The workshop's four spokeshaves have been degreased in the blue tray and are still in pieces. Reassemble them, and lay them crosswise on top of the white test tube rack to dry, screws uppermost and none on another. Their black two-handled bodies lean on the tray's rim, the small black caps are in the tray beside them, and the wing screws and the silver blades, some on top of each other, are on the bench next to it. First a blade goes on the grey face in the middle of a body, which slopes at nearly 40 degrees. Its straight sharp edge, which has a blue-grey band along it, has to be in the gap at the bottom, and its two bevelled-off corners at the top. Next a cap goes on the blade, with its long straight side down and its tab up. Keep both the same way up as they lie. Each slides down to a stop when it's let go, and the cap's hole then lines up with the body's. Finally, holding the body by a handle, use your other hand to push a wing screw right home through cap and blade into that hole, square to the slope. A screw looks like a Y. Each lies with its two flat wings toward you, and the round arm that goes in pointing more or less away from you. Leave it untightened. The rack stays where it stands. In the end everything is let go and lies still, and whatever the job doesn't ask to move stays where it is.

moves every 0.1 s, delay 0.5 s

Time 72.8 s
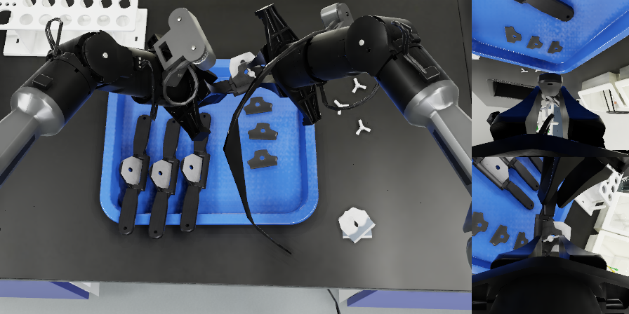C569 R507675350444579527458445572022 L493680346568569526458507591023

L499503500
hold
hold
hold
hold
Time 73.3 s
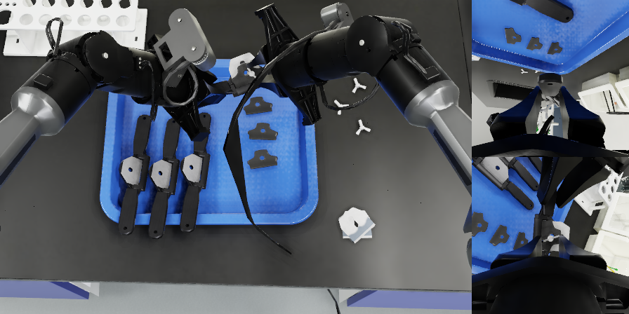C569 R507674350444578528458445572022 L493681346567570525459507591023

R499501499
R498502498
R497504499
R498507501
R500507502
R500507502
R500507501
R500507501
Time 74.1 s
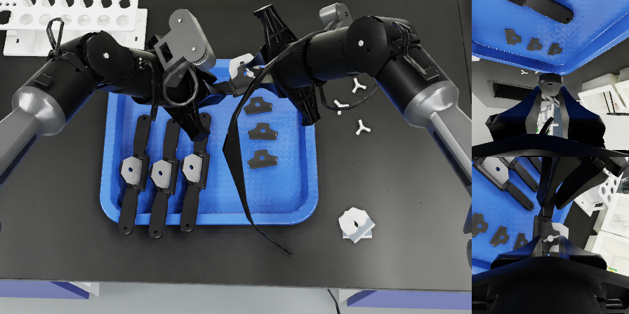C569 R506674350444578527458445572022 L493681346567570525459507591023

R501507501
R501507501
R500506501
R500505501
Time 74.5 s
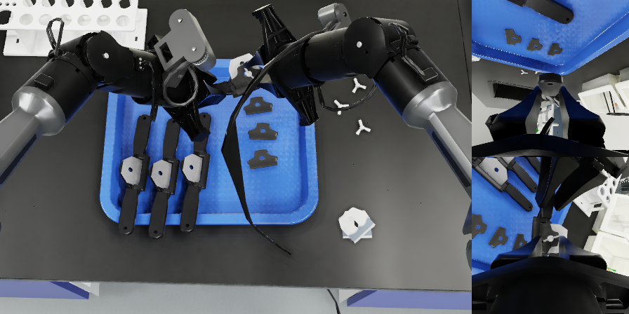C569 R506674350444578528459444572022 L493681346567570525459507591023

R500504500
R500503500
hold
hold
hold
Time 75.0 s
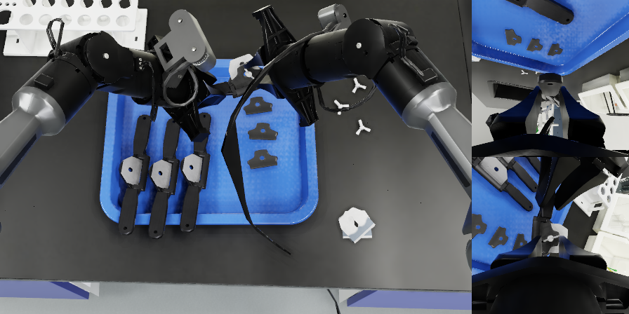C569 R506675350444578528459444572022 L493681346567570525459507591023

hold
R501500500
R502501501
R501501501
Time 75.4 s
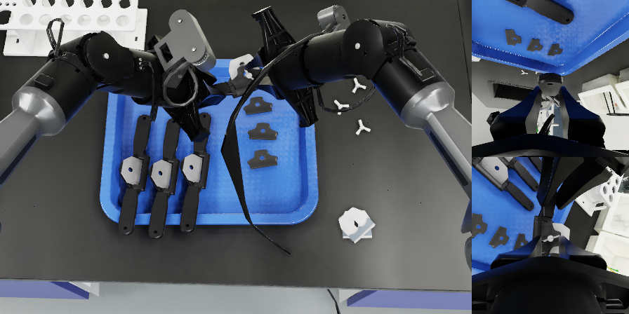C569 R506676350444578528458445572022 L493681346567570525459507591023

R501502502
R501502502
R501502502
R501502502
R501502502
R501501502
R502501501
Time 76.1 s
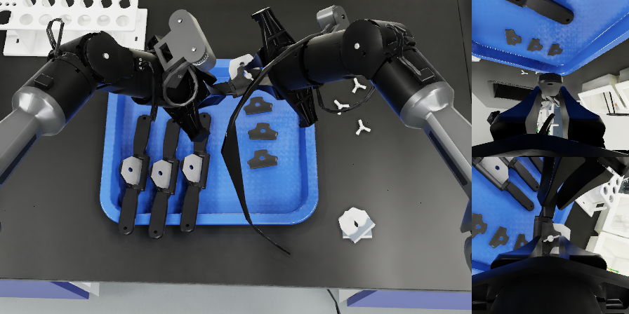C569 R506676350444578528458445572022 L493681346567570525459507591023

R502501501
hold
hold
hold
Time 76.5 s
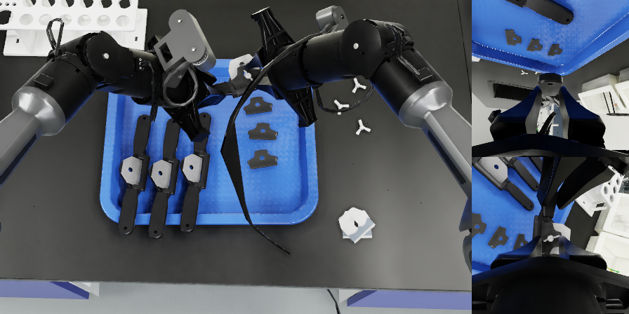C569 R506677350444578528458445572022 L493681346567570525459507591023

R500501501
R499501501
R498502502
R498502502
R497502502
R497502502
R497501502 L501498500
R497500502 L501498500
R497500502 L501497500
R498500502 L501497500
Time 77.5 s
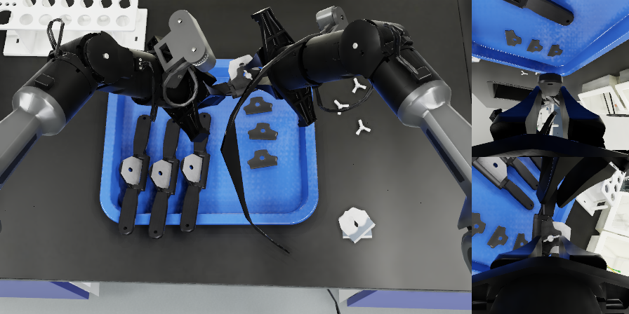C569 R506678351444578528459445572022 L493682346567570525459507591023

R498499501 L501498500
R499497500 L501498500
R499497499 L501498500
R499497499 L501498500
R500498499 L500498500
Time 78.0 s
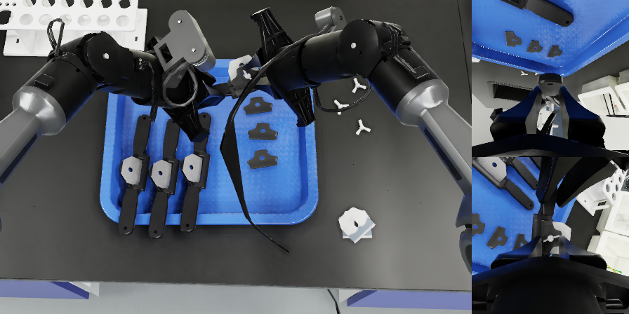C569 R505679351444578527459445573022 L493682346567570525458508591023

L500498501
R500498500
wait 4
R500499499500500501514
R500499499500500501509
hold
hold
hold
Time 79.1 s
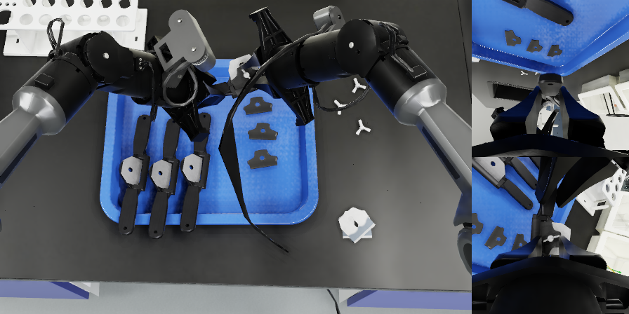C569 R505679352444578528458445572022 L493682346567570525458507591023

hold
hold
hold
hold
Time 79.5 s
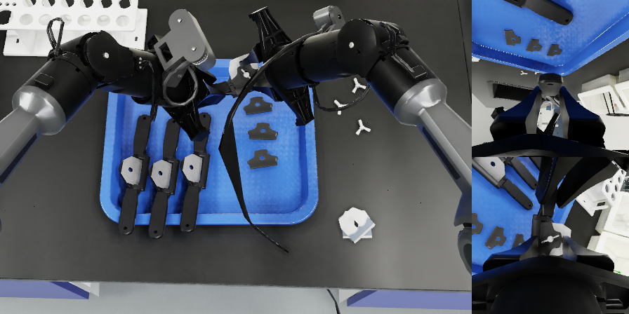C569 R505678352444578528458445572031 L493681346567570525458507591023

hold
hold
hold
R505493496500500499500
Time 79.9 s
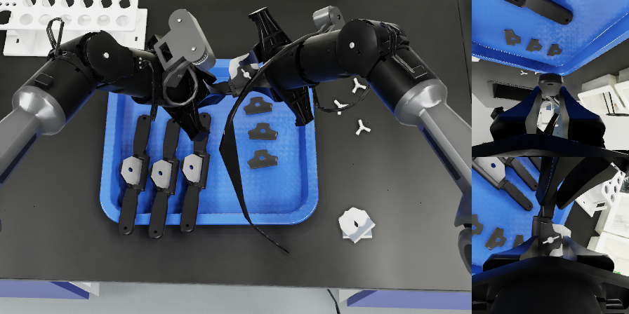C569 R505678351444578528459445572031 L493681346567570525458507591023

R510486490
R516489482501494494500
R522497476503488488500
R522510475504483484500
R522518477504481483500
R521522478504480483500 L489501502499496500490
R521523478504479483500 L479502504499492501490
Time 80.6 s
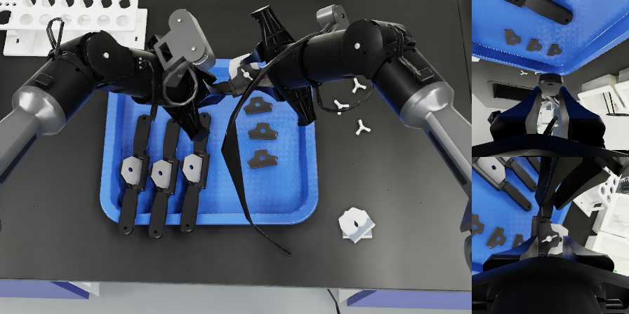C569 R506675350443577529459443571031 L493681346567570525458507591023

R520522479503480484500 L466502507500487501490
R519521480503480484500 L457504510500484501490
R514518484501485488500 L464504510500486501490
R513518484500485488507 L464504510500486501490
